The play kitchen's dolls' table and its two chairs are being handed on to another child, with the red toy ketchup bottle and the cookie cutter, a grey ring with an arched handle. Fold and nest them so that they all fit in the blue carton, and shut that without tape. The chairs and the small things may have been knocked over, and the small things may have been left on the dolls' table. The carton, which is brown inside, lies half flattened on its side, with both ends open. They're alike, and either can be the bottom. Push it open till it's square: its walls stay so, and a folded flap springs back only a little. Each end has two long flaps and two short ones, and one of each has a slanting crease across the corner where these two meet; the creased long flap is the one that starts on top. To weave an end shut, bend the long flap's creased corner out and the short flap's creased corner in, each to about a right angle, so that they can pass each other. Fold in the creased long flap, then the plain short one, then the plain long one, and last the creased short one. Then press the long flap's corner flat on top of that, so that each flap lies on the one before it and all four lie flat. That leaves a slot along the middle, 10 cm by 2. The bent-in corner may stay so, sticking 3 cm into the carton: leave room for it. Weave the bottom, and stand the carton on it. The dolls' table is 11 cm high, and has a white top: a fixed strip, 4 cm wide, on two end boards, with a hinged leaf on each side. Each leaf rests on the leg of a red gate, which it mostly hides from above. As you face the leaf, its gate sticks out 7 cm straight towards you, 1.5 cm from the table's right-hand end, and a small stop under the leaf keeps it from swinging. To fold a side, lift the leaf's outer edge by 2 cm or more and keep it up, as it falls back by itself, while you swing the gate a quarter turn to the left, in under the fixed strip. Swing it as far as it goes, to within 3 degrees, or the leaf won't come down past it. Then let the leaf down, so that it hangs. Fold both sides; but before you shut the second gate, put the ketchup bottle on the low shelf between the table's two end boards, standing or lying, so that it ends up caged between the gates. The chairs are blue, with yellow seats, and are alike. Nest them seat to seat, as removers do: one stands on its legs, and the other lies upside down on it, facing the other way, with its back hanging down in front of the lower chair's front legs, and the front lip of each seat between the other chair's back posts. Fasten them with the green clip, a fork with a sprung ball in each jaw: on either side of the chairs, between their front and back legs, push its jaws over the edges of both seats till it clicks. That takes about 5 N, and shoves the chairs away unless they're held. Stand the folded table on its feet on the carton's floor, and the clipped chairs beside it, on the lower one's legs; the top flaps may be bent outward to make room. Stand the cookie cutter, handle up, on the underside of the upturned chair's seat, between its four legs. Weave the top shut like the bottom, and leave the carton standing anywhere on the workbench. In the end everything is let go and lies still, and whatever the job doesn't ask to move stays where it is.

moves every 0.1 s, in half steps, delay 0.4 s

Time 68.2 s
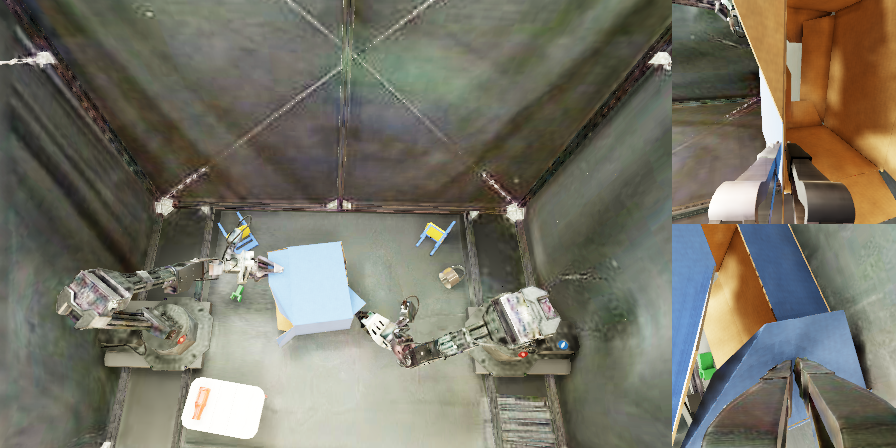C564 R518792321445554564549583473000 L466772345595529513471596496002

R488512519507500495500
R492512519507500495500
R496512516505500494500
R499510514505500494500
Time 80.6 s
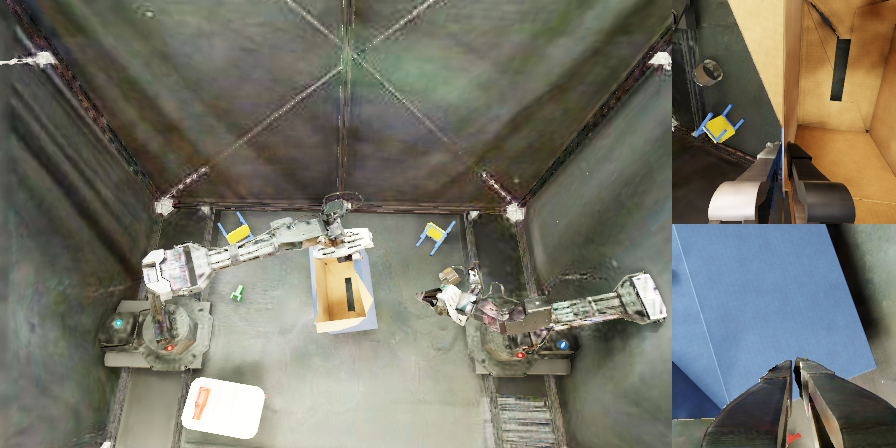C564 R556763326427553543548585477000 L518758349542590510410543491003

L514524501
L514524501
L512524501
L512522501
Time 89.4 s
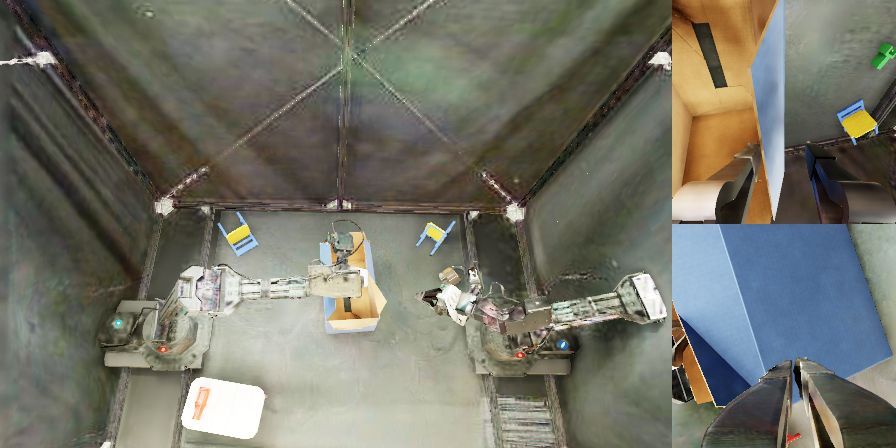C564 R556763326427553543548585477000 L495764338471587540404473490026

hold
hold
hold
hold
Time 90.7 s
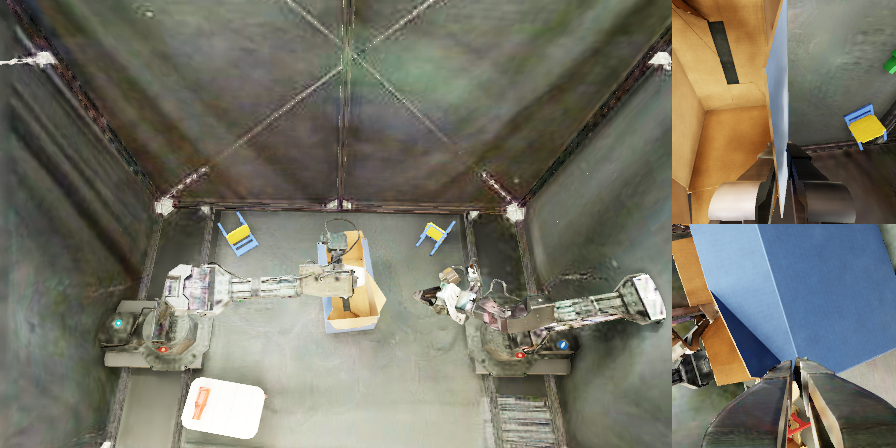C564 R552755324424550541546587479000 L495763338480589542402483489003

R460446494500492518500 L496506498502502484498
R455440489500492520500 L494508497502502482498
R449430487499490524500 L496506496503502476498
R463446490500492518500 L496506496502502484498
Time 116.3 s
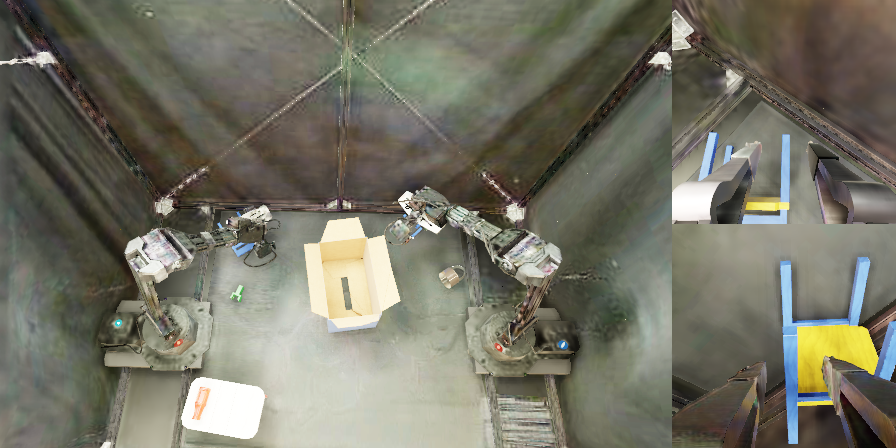C564 R570792393515598514431500572028 L424794400459571557580498560040

L498510498
L498508496
L498508496
L496508496
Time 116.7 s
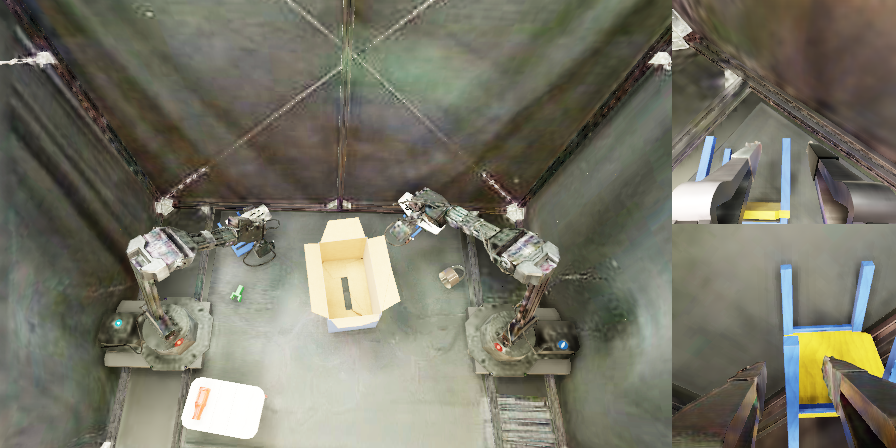C564 R571794393515598514431500572028 L424795401459571557580498560040

L500506498
hold
hold
hold
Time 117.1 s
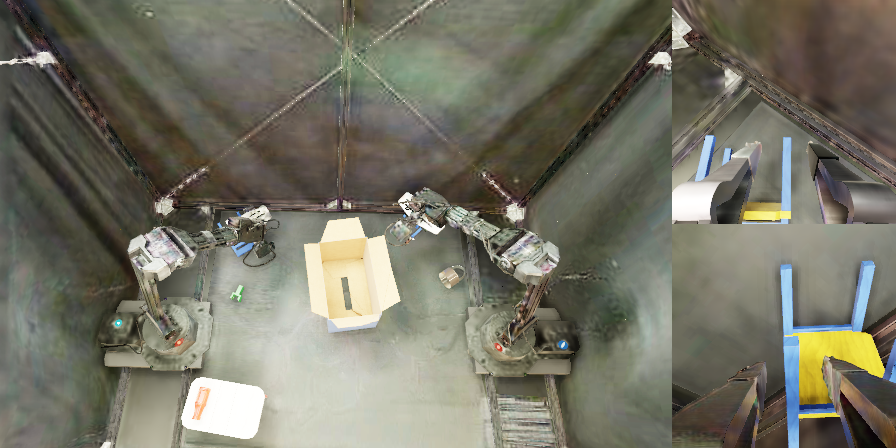C564 R571794393515598514431500572028 L423796401459571557580499560040

hold
R498500500500500500472 L502500500502502500460
R500500500500500500472 L500500500502500500460
R498500500500500500486 L498502498500500502475
R500500500500500500494 L498502498500500500494
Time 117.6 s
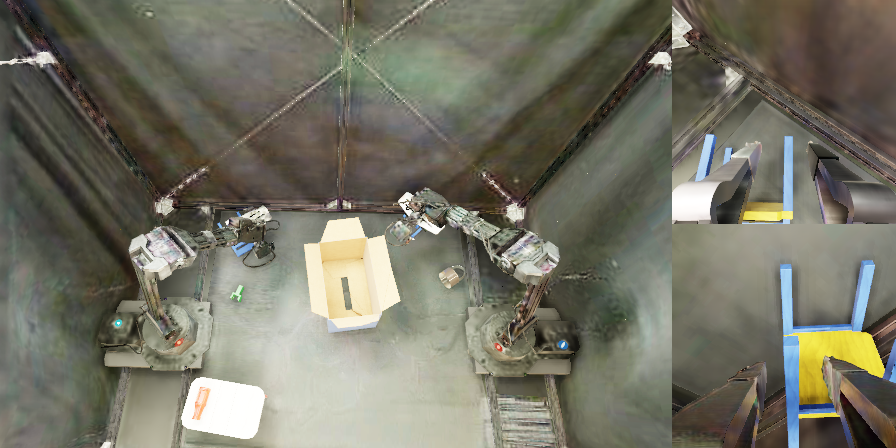C564 R571794393515598514431500572028 L423797401458571556580499560040

R498500500500500500494 L500502500500502500494
R500500500500500500494 L500500500500500500494
hold
hold
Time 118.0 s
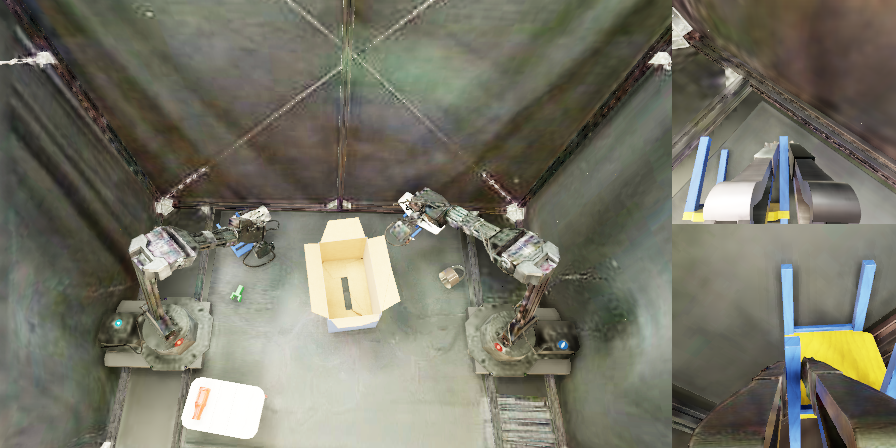C564 R571794393515598514431500572007 L423797401458571557580499560007

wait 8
R507476491 L500470496
R514450481 L501440490
R512412463502506496494 L506420462501492492494
R507390450505510494494 L515414437502484482494
R502398442507512495494 L520432422501484476494
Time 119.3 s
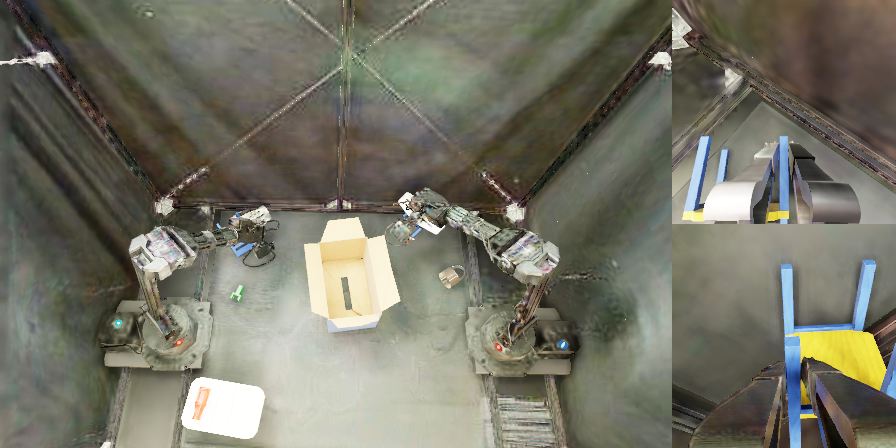C564 R571794393515598514431500572007 L423796401458571557580499560007

R496412443509512495494 L519452420499484476494
R496422445511512495494 L516462421498482478494
R498446462508510497494 L512474443500488484494
R499452456509510495494 L514478443498490484494
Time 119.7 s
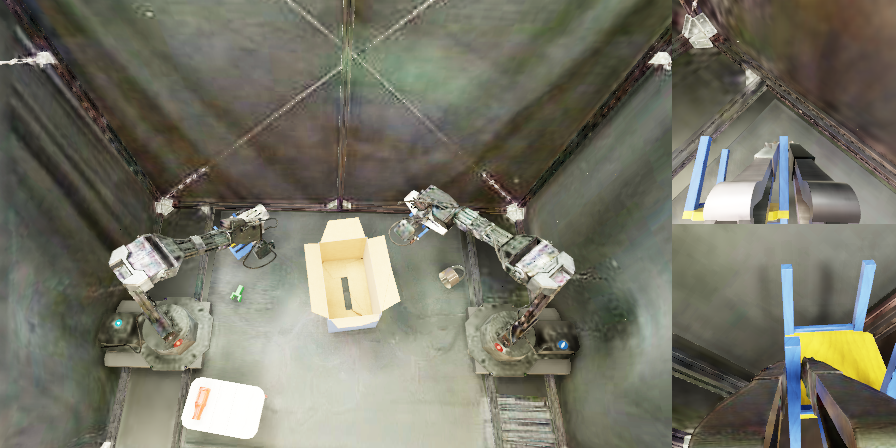C564 R573781387518597514435502576007 L424785393459574554576495565007

R500450448511512495494 L515478435498488480494
R501444434513514493494 L520478422497486476494
R501460450509508495494 L518484442498490482494
R501464450513510495494 L518486444498490482494
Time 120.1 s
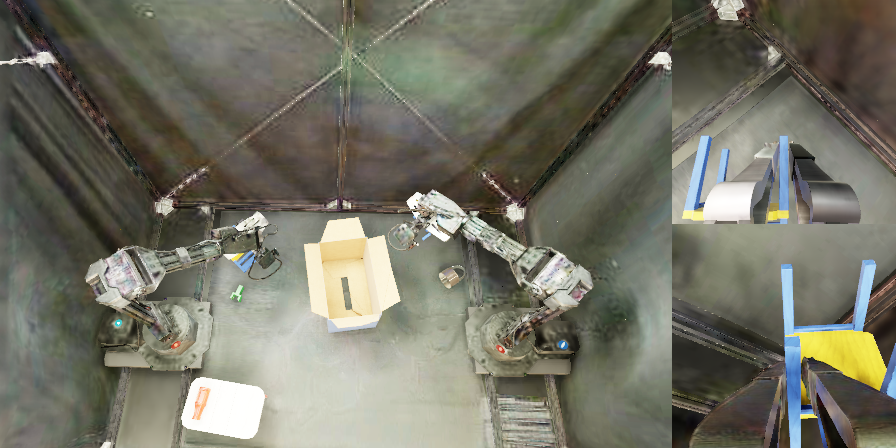C564 R573769378522596517441499581007 L427780381464579549568487572007

R504462440517514496494 L519488436498488478494
R504456428519514494494 L526486424497490476494
R502468446513508495494 L520490444498494482494
R506474446514510497494 L522494444498492482494
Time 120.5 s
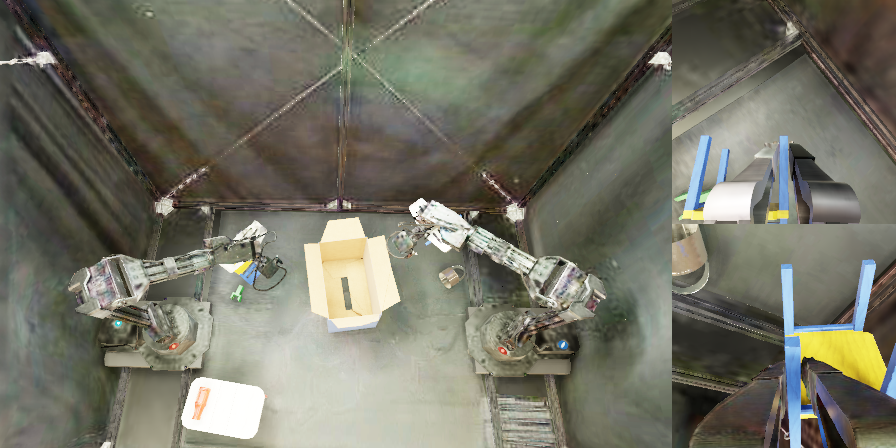C564 R573761369526594521448495585007 L430777369470584545561480577007

R506474440520514498494 L527494436496488477494
R504470426524514499494 L532494423497488474494
R501478448516506498494 L522496446498492484494
R503484452518506500494 L524500446498490484494
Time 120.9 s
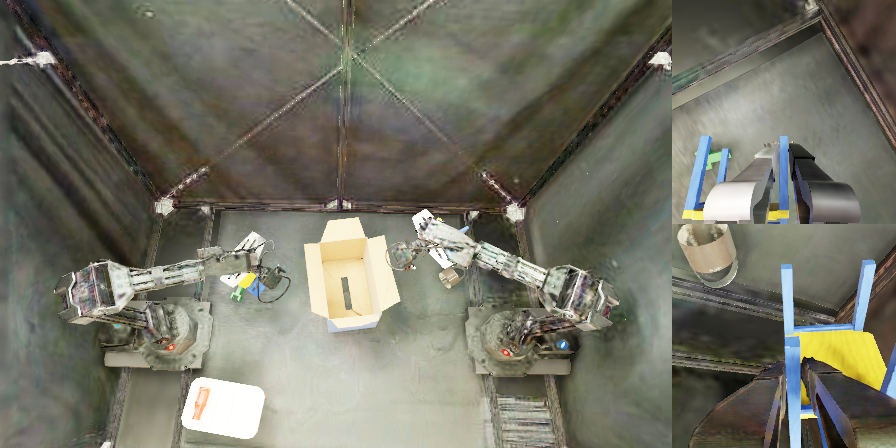C564 R573754359530591528455488588007 L433776358478588542552474581007

R505484448522512502494 L526502440498486480494
R505482436526512505494 L536502425499486476494
R503488454518506502494 L528502445500492484494
R505490456518506504494 L528504447499492486494
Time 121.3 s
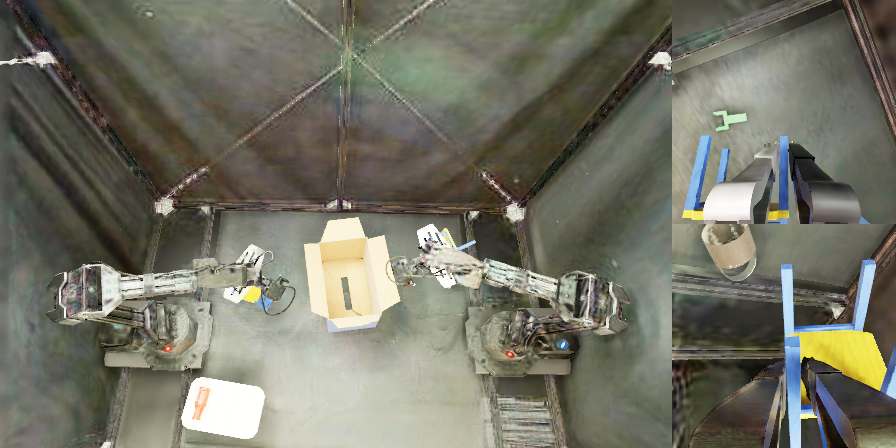C564 R573750348531588536462477590007 L438775347486591539542470585007

R505492452521508506494 L530506441500486482494
R504490442525508509494 L538510426498486478494
R502494458520504504494 L528508445500492484494
R504498460519504506494 L528510447498494484494
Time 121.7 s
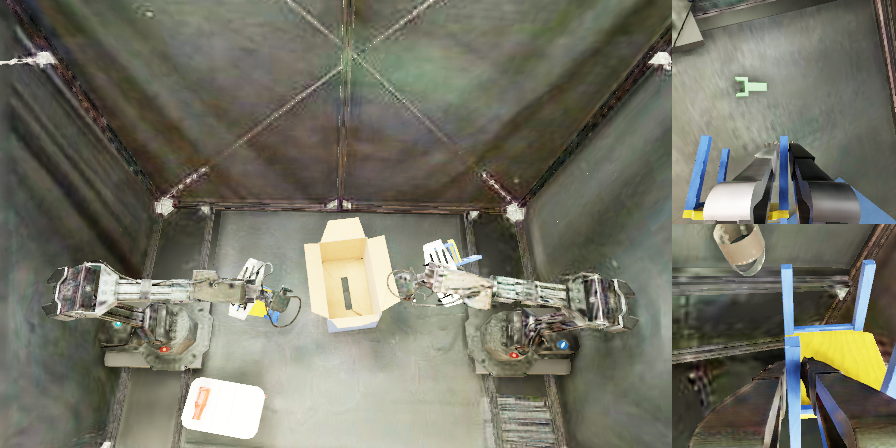C564 R574747339531584544470465589007 L442776336493592538531466589007

R507500456523508510494 L532512441498490482494
R506498446525506513494 L542514430496490477494
R504500460517502508494 L532510445498494484494
R506502462519502510494 L539508450498494482494
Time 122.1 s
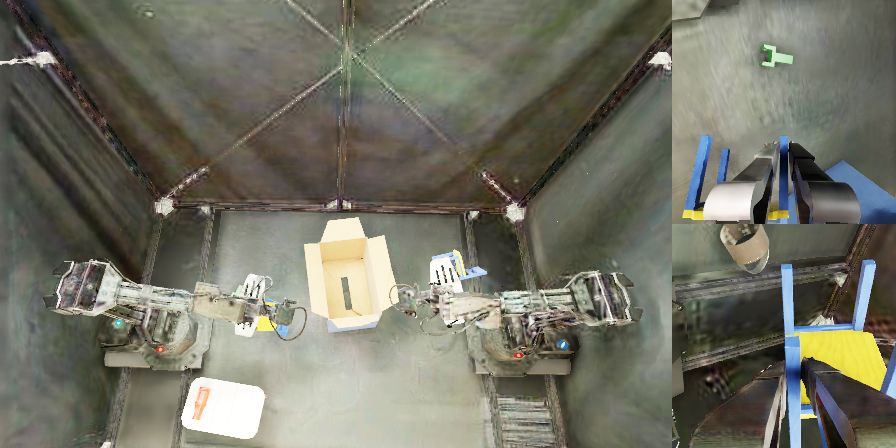C564 R575745330529580552476453585007 L447777325501593537519463591007

R508504461521506514494 L550506447496490479494
R507504448524504517494 L563506436497488474494
R504504464519502510494 L547502453498494482494
R504508466519502512494 L553504457498492482494
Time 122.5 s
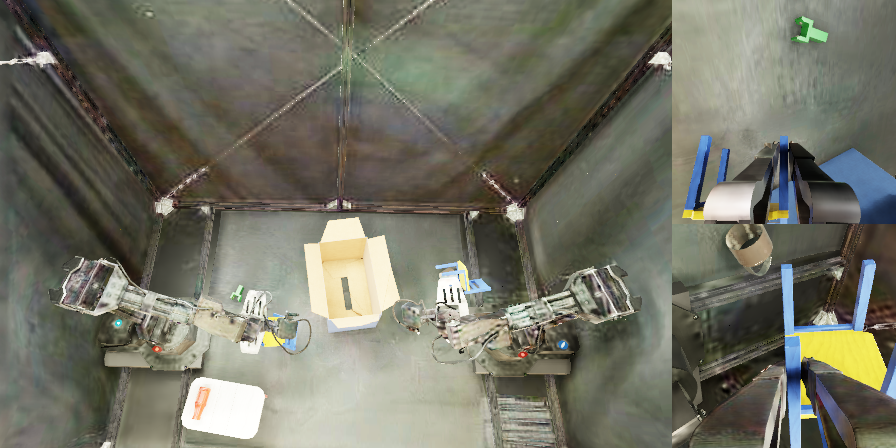C564 R575745322525576560484443580007 L452780315508593536509464593007

R502510460520504516494 L565504459496486477494
R505512450522502518494 L577504452497484474494
R504510466517500512494 L558500462498492482494
R503510468517500512494 L560500466500492482494
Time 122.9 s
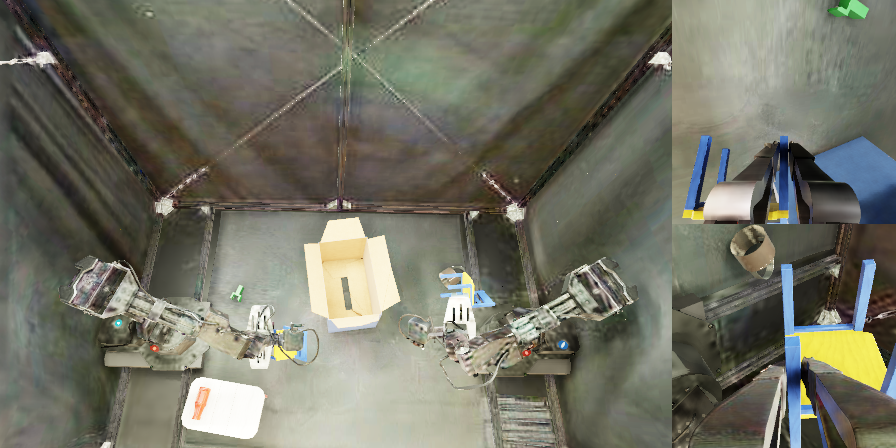C564 R577746314519572566493434575007 L459782306516592535498465594007

R502512464518504518494 L570502467500486480494
R503514452520502522494 L583506460499482476494
R502510464517500514494 L564502469500490482494
R499510468514500516494 L565504473500490482494
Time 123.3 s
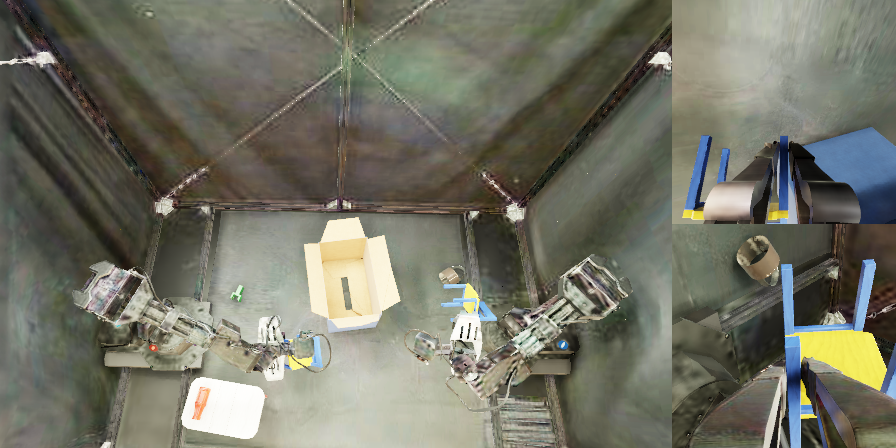C564 R578747307513568572502427569007 L468784300522591535485467593007

R498512464516500520494 L573504472500486480494
R499514456518500524494 L584508467498482478494
R497510468514498518494 L565502473500488482494
R495510467512498519494 L567502473500490482494
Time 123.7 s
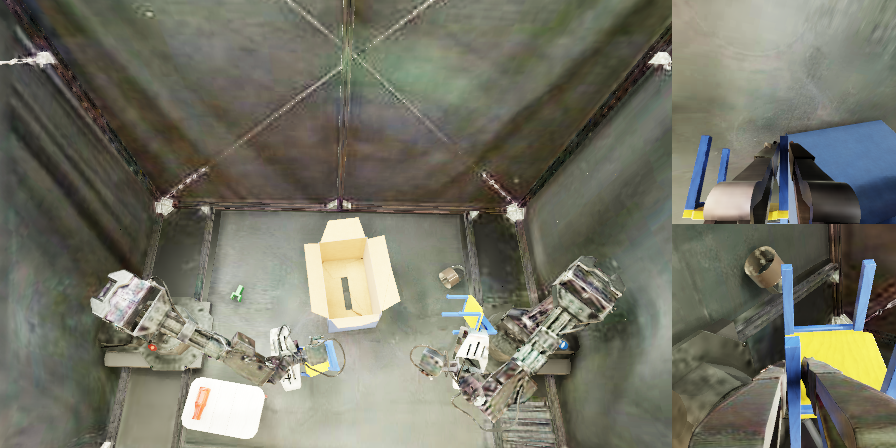C564 R578749300507564577513423563007 L478786295528588538472470591007

R492510463514500524494 L576502470500486478494
R489512455513498528494 L586506467501484476494
R490508465510498521494 L565500475500490482494
R488506465508496523494 L565502475500490482494
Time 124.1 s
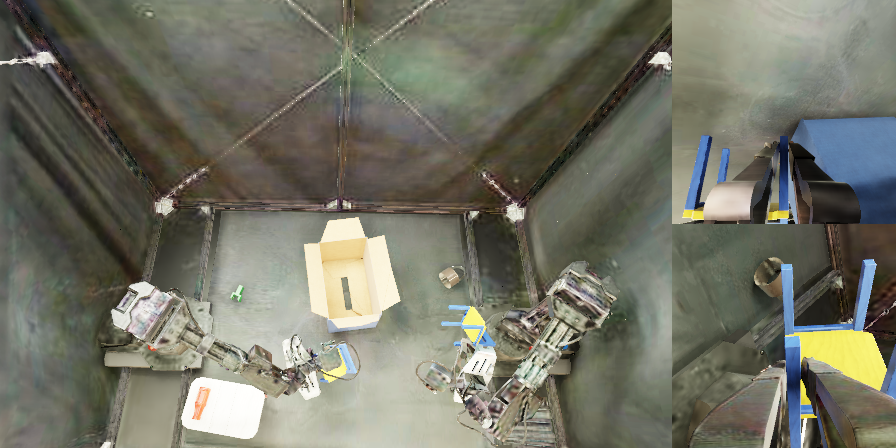C564 R578751294500559581522421558007 L489789291532586541459473587007

R484510460507498527494 L573502472498486478494
R483510452509496531494 L584508467499484474494
R486506464508496523494 L563498474500490480494
R486508464506496523494 L563498474500490480494
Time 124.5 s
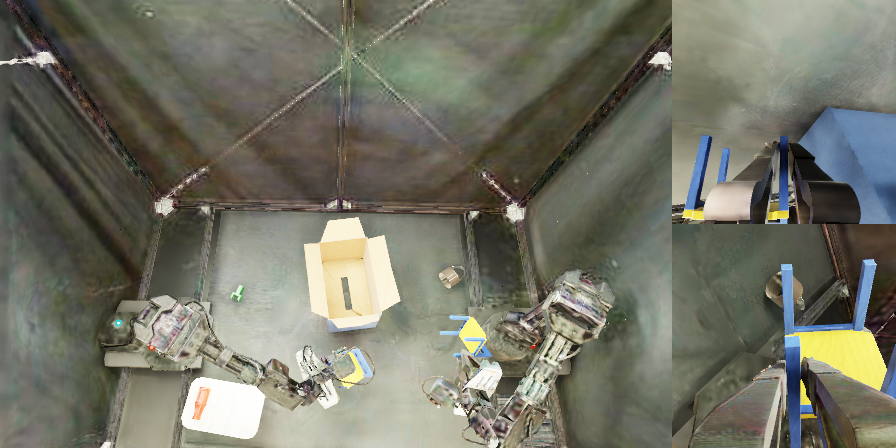C564 R577753288493554584532422554007 L500792286536582544449478583007

R480510460505496529494 L573500472499486474494
R479512452507494533494 L582504468497484472494
R474514443506492539494 L569520471499488476494
R471516437503492547494 L559532476498492478494
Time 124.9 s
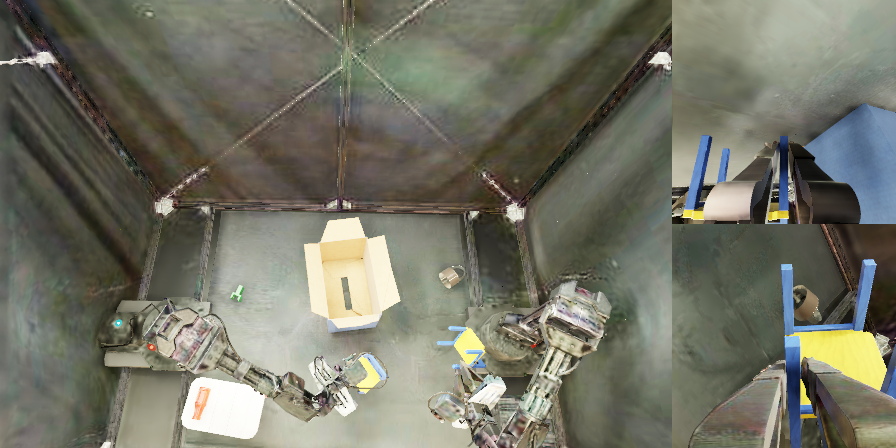C564 R576755281485550585543426551007 L511796282540578548439484577007

R465518430499490550494 L538532482499496486494
R465520430499488548494 L523524490501500490494
R461518430497488548494 L515504494501502494494
R461518432495488548494 L511496493
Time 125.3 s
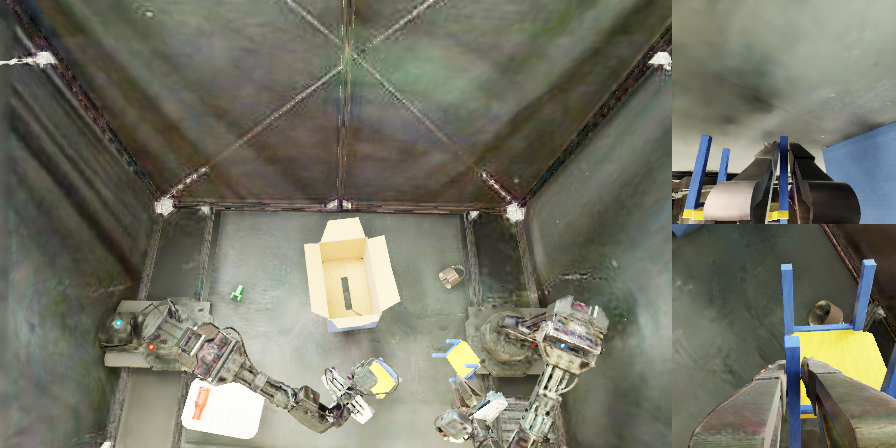C564 R572758273474544586556435551007 L521802278544574551429493571007

R461518434493486548494 L507496495
R461516432489484547494 L507494495
R473508453493488531494 L507496495
R476506457493490527494 L506496497
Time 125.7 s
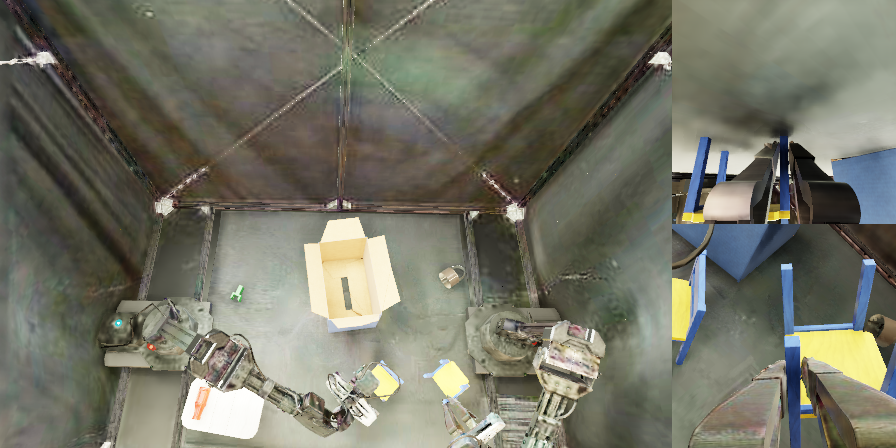C564 R566762262458536583569453555007 L524807277547571552428497569007

R474508459491490529494 L504494496
R474508457491490529494 L504494498
R485502468494492521494 L502496498
R487500472494492517494 L500496496
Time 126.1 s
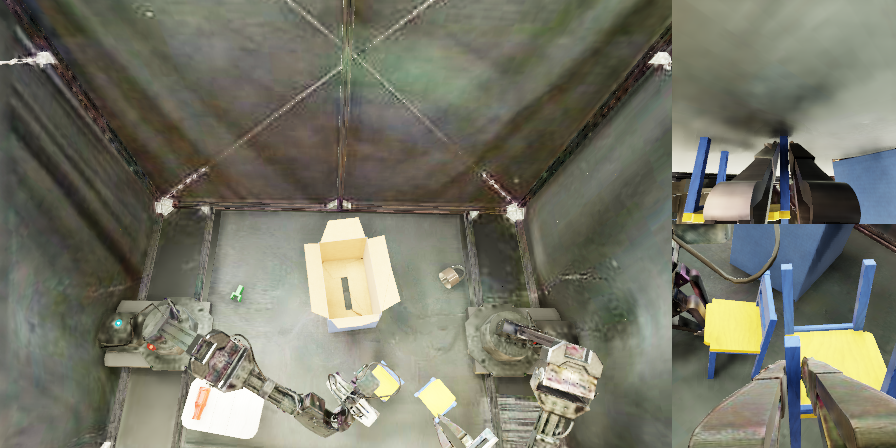C564 R561765253446530579574473561007 L525807277547571552428497569007

R489500473494492517494 L502496498
R489500475494492515494 L502494498
R488500477496494516494 L502496500
R488498477495494514494 L500496496
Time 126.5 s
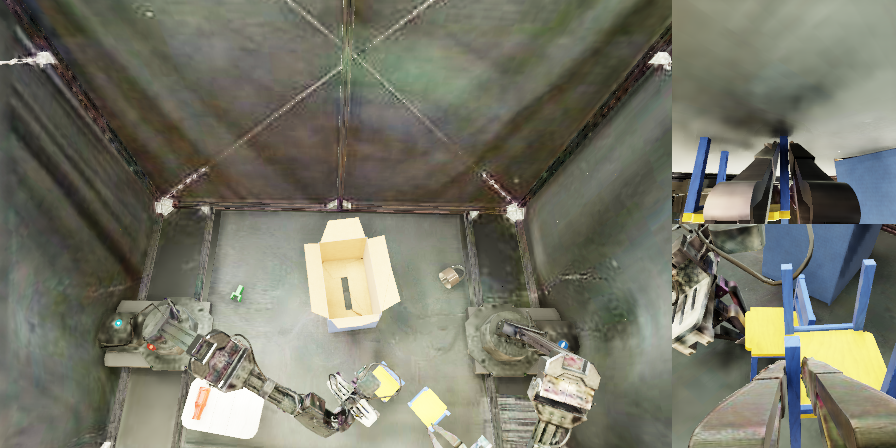C564 R557767248439526575575486565007 L525807277547571552428497570007

R490498477497492514494
R492498477497492514494
R494498481497494512494 L502496498
R497496486497496508494
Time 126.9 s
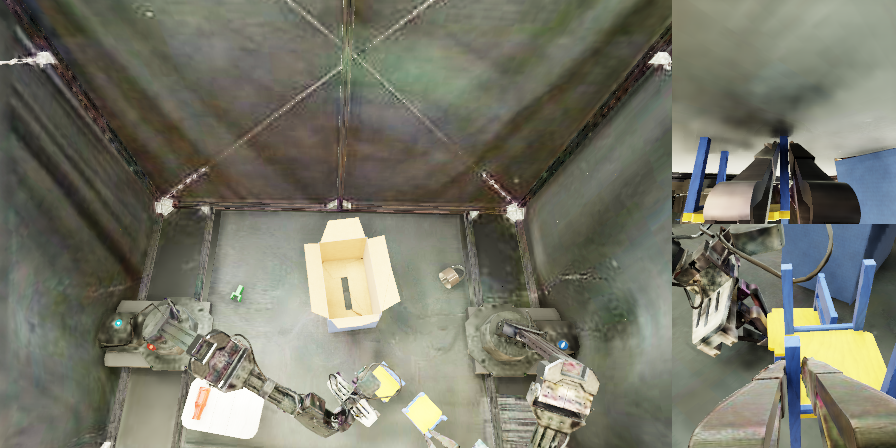C564 R555768245436523573574493567007 L525807277547571552429497570007

R499496490497498506494
R501494490
R501494492
R501494492
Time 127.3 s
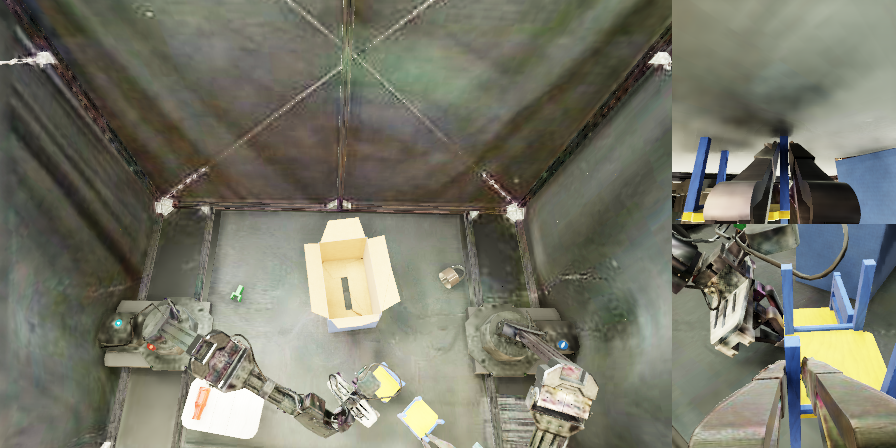C564 R554769243433521571572498569007 L525807276547571552429497570007

R501494494
R500496496
hold
hold
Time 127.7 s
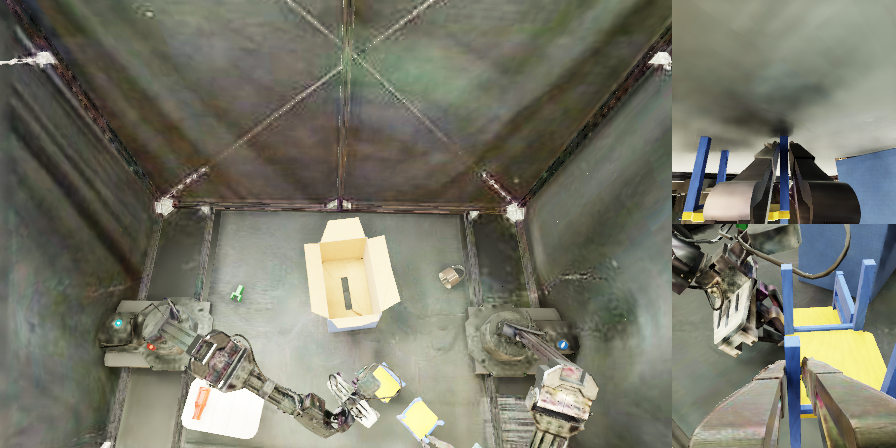C564 R554769242433521571572499569007 L525807276548571552429497570007

hold
L500498500498500498538
L500500502500500498538
L498500502500500500528
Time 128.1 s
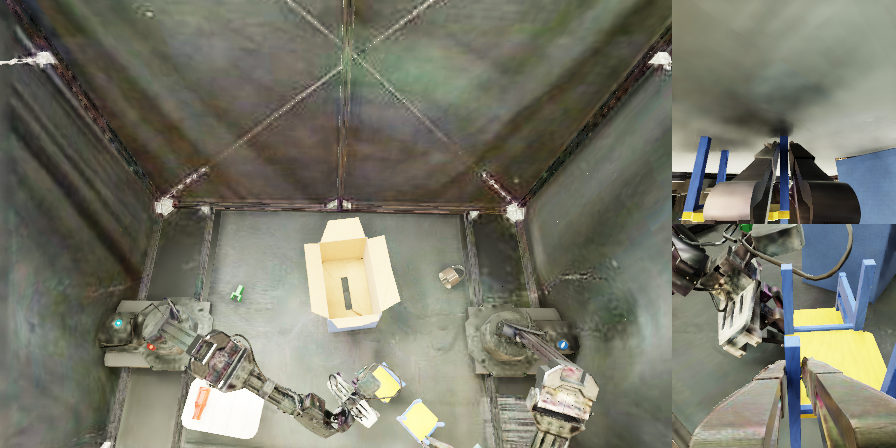C564 R554768242432521570572500570007 L525807276548571552429497570007

L498500502500500500508
hold
L496500502
hold
L487476487
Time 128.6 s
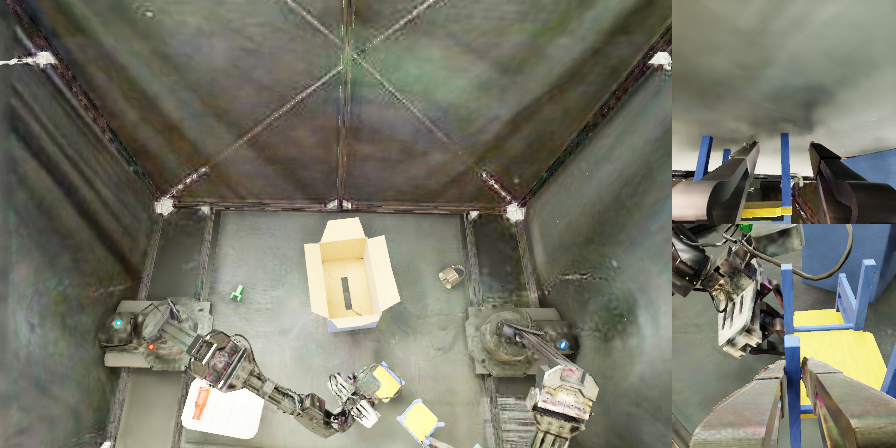C564 R554768242432520570572500570007 L526807276548571551429497570043

L475456471
L459442466498498500500
L447440464498500502500
L438460497497496508500
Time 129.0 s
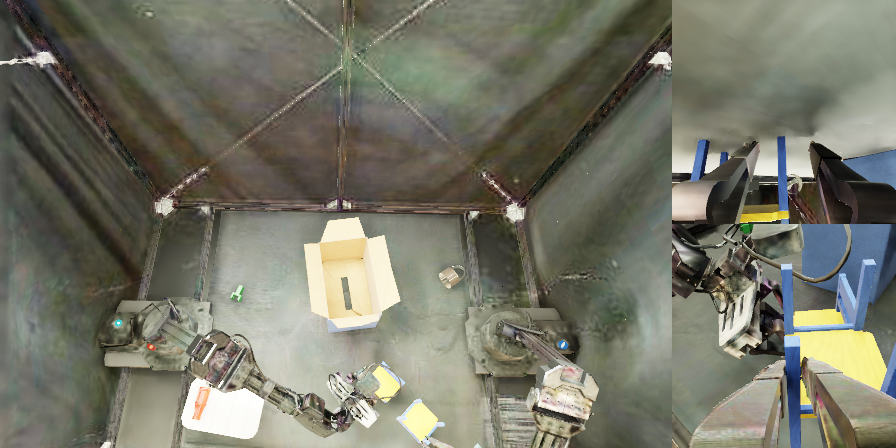C564 R554768242432520570572500570007 L525807276548571552429497570043

L433478527497492512500
L431492545494490515500
L432496553494490515500
L432496555495492514500
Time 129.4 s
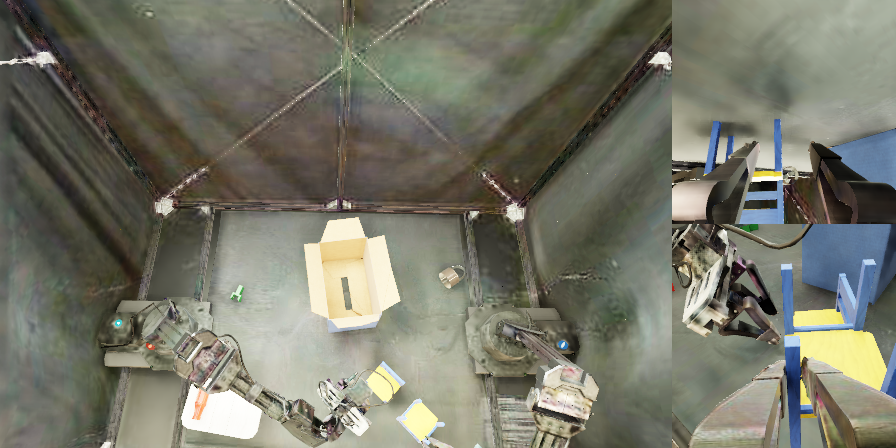C564 R554768242432520570572500570007 L517799271547572551428497570043

L432500555495492514500
R485506508 L432502551493492513500
R472512515 L430504551493492513500
R461518524 L430502553493492513500
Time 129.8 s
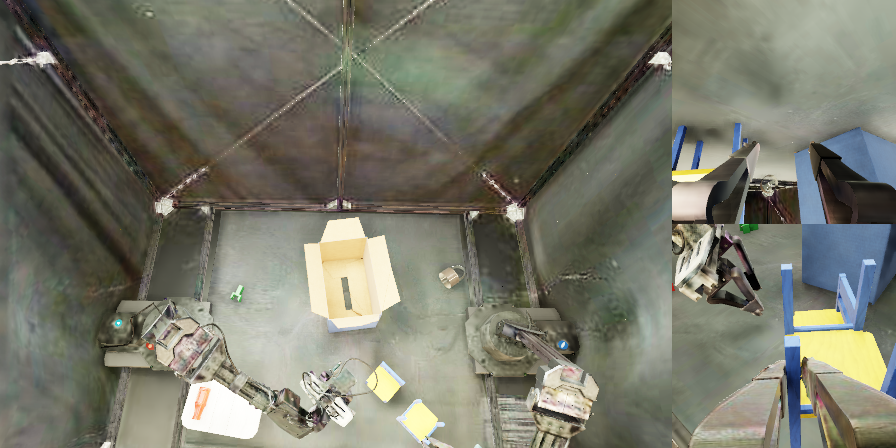C564 R554768242432520570572500570007 L505797277538577551425493566043

R456520532 L430504553491492513500
R456522536 L430504553491492511500
R458522534504500500494 L430506551491492511500
R458522536 L428508551491492511500
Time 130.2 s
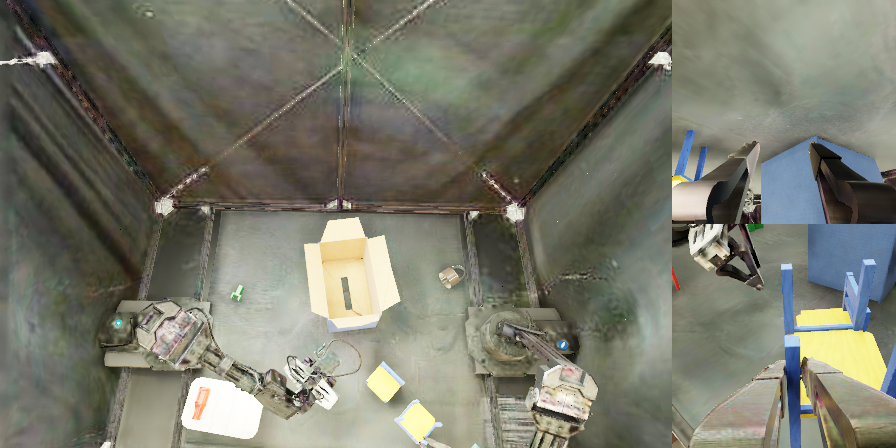C564 R552769242431521569571502570007 L493796286530582549423491563043

R458524536 L428506551491492511500
R460524536 L428508551491492511500
R462524538 L428510553491492509500
R462522540 L428510551491492507500
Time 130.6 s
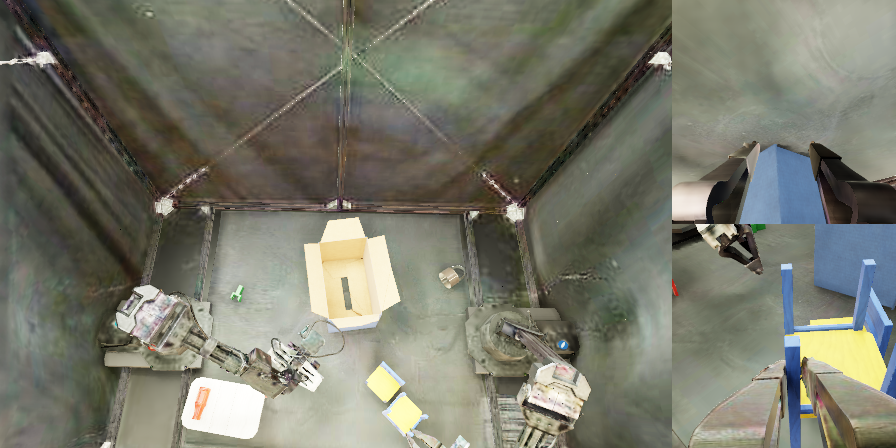C564 R544771246431521569571502570007 L481796294524586545420491560043

R464524540 L426510551491492509500
R465524543 L428510549491492509500
R466526541 L426512551489490509500
R465526543 L426512551489490507500
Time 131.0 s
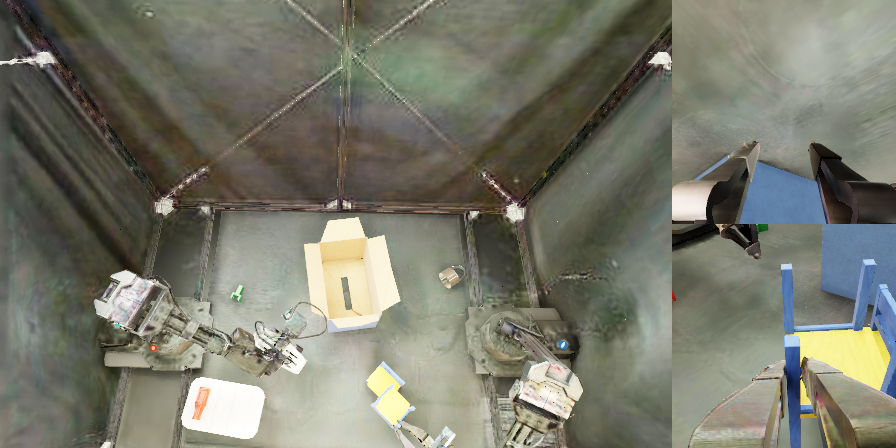C564 R538774251431520569571502570007 L469795302519589541418491556043

R479518532 L426512549489492505500
R490512521 L424512548491492505500
R499508514 L424514548491492507500
R501506508 L426512549491492505500
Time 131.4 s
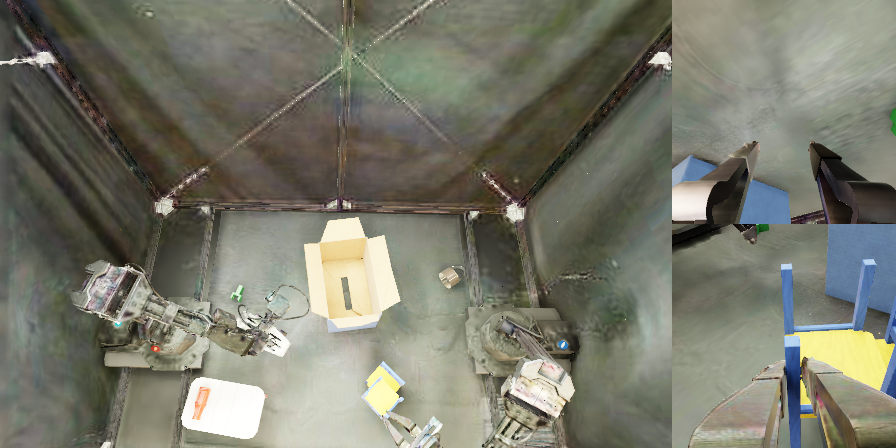C564 R532778256431520569571502570007 L457795311515592536415493553043

R499506510 L426512549489490505500
R499506510 L431512543489490505500
R499506508 L451514529493492505500
R499504506 L457514522493494505500
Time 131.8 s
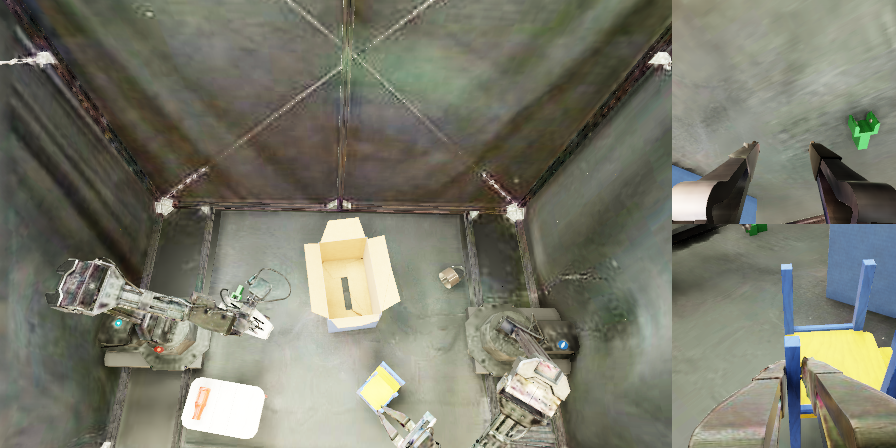C564 R530779258431520570571502570007 L444795319514594531413496550043

L462514518493498505500
L461512522495496506500
L466514517495494506500
L472512513495496506500
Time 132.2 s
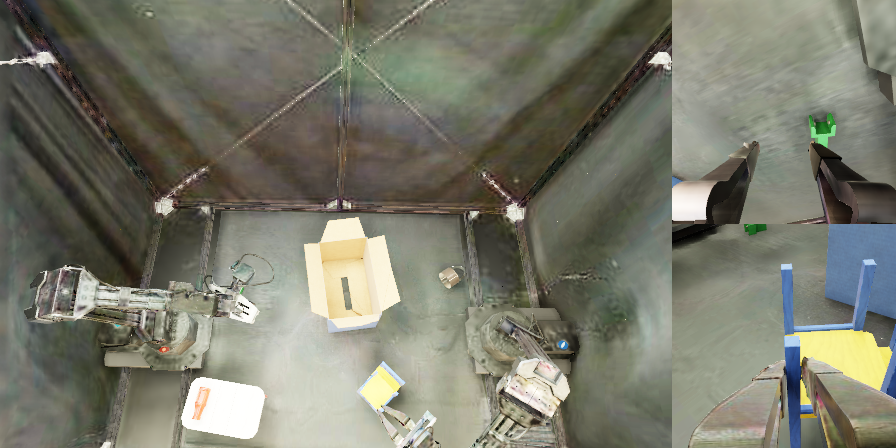C564 R530779259431520570571501570007 L435795326513595527411499546043

L477512510495498506500
L479512508495498506500
L481512508495498506500
L481514508495498506500
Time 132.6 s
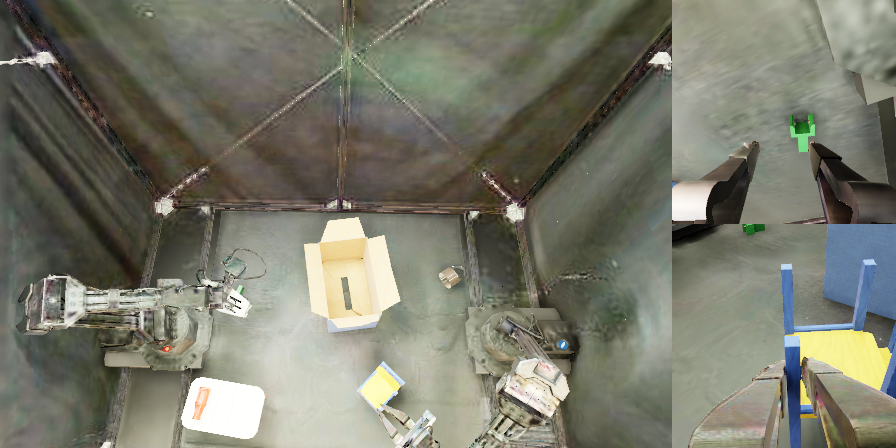C564 R530780259431520570571501570007 L430795330514596526410501544043

L483512508495498506500
L488512503495498506500
L492512499495500506500
L496512498495500506500
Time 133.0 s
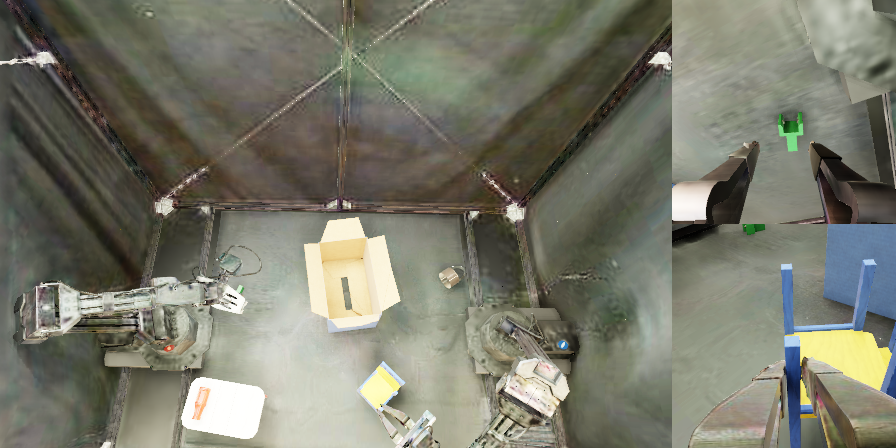C564 R530780259431520570571501570007 L427795331514596526410502543043

L496512498495500506500
L494512497497500506500
L496512500497500506500
L496510500497500506500
